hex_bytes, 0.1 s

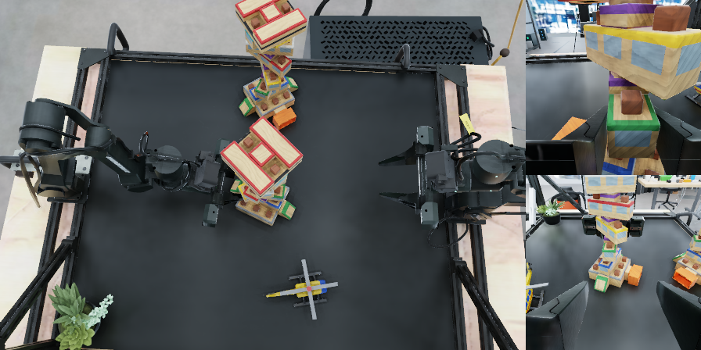R 234 760 214, -94 33 6, 6 1 100, 57. L -29 863 222, 98 14 -13, -14 0 -99, 31. Camera 959, 0 96 28, 100 0 0

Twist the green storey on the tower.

80080080080080080045A7F98178008D27FF7E3FFF
